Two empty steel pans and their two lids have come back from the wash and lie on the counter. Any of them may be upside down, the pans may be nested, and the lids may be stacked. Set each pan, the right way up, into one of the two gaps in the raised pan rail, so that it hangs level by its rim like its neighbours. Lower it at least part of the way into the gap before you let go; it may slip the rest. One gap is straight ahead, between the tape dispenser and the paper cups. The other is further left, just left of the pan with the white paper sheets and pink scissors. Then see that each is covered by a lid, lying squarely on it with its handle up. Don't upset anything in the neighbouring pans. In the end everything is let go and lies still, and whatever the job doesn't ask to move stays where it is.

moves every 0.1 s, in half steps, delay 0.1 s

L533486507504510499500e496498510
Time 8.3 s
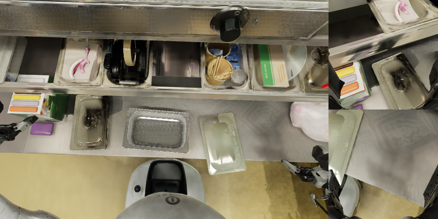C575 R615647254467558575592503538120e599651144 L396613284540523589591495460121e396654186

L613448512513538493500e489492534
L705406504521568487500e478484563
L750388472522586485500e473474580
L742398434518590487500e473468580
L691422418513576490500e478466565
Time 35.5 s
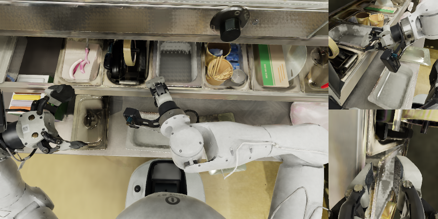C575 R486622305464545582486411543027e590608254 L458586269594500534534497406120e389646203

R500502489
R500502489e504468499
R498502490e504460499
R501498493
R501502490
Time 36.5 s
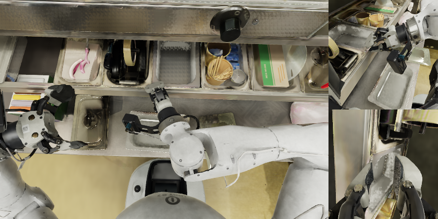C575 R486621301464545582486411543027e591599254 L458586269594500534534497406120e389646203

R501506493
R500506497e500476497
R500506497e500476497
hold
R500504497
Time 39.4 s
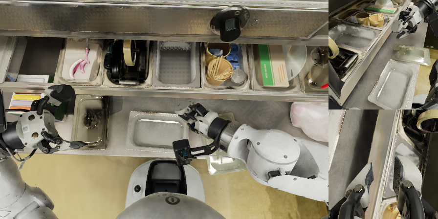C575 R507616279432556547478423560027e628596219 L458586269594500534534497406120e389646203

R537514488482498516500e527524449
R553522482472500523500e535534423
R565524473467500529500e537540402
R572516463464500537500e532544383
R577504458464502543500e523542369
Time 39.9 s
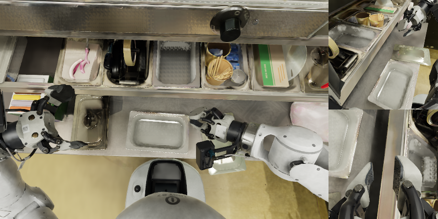C575 R519618272419548532492436576027e634603201 L458586269594500534534497406120e389646203

R578494453465504547500e510536365
R576482453471506550500e498528367
R571474458475508549500e488522377
R563472464479508541500e481516396
R550476474486508531500e480510423
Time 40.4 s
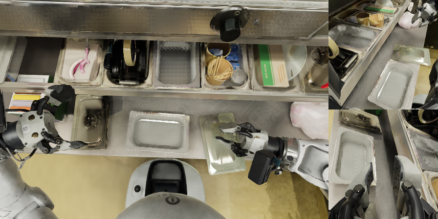C575 R537610260405517526517457589027e635609173 L458586269594500534534497406120e389646203

R531486485492506520500e486504451
R513496493496502507500e493500479
R503502497
hold
hold
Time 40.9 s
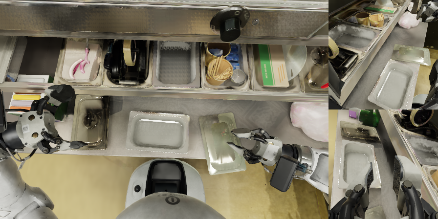C575 R541608258404510528522462590027e632610165 L458586269594500534534497406120e389646204

hold
L523510517507494507500
L547518535514490514500
L557516530516494515500e495488517
L556520532517494514490e500494517
L554530536517492514490
L553530532516494512494
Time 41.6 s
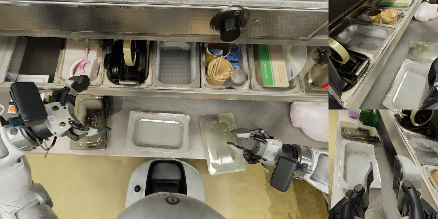C575 R541608258404511528522462590027e632610165 L469593280590507544543515411112e391646207

L549534530520494511486
L546540530524496512487
L539536521517498508491
L533544518520500508485
L531556519527500512486
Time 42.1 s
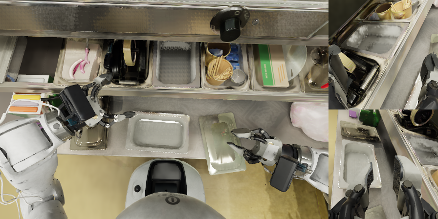C575 R541608258404511528522462590027e632610165 L478602288586507550545537419094e398653209

L523544511516500507492
L514544500516502507486
L510556498527502512487e527528449
L503568489529504514478e526528430
L497574477526506517485
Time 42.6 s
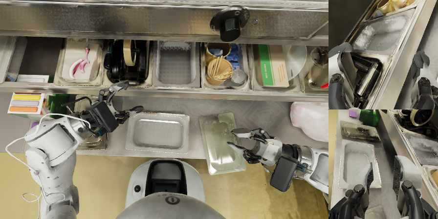C575 R541608258405511528522462590027e632610165 L481616290586505551538560430069e406661200

L485568469524506515478
L478562462523508517485e459476416
L484542476512506511491e445466447
L481542473512506514486
L473548465520510517487
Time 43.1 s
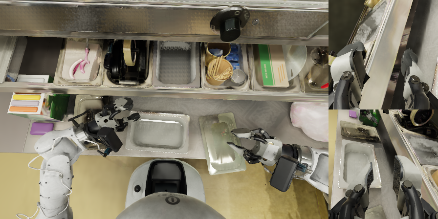C575 R541608258405511528522462590027e632610165 L477628283588506546525577442043e401657183

L477542472513508513492e438440452
L474544472510506513485e438434454
L471552461517510517486
L474546469512508514491
L473544471513508513500
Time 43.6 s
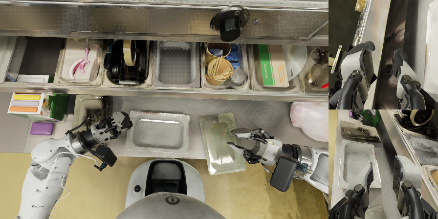C575 R541608258405511528522462590027e632610165 L470638275591510540511587453022e391646172

L467546465519512515500
L468544469513508513500
L471544469513508513500
L470550462516510512500
L470546468513508513500
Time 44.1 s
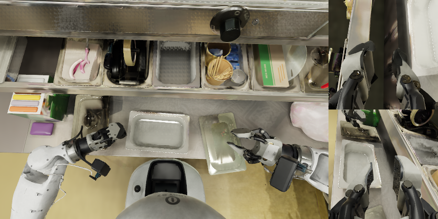C575 R541608258405511528522462590027e632610165 L463649267593515533496595468022e389640165

L471548467513508513500e494476477
L471550464516510512500e495478479
L474552464513510513500
L483530480506506506500
L487524485504504504500
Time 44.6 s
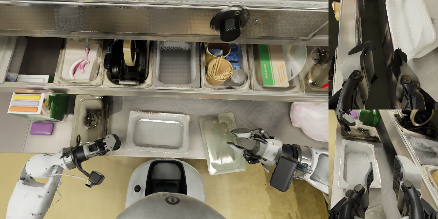C575 R541608258405511528522462590027e632610165 L457659259594520528485597480022e389635160

L490526482509504506500
L490528482507504504500
L493524485504504504500
L493520487
L494516489503502503500
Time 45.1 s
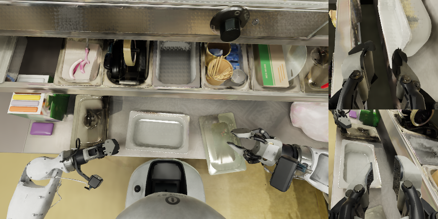C575 R541608258405511528522462590027e632610165 L455664256594522525481597487022e389635158

L496514490
L497512492501502501500
L497512492
L496510493503502503500
L496510493
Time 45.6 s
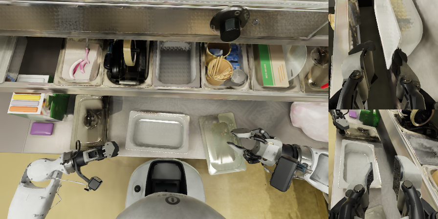C575 R541608258405511528522462590027e632610165 L454667254594523524479597490022e390635157

L499508496
L499504499
hold
hold
L508514500503502491500
L516526501505504483500
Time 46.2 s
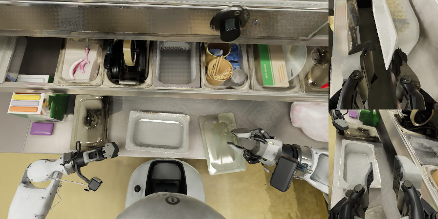C575 R541608258405511528522462590027e632610165 L454669253595522524480598491022e391636158

L520530502505504480500
L520528505505504480500
L533518509505502480500
L544508515504500482500e510528524
L531500511503500489500e500512517
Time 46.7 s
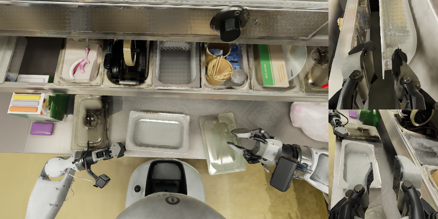C575 R541608258405511528522462590027e632610165 L462674255597504522497600496022e394643162

L523500505
L524502507
L518502504499500499478
L508502500499500499478
L501502499499500499490
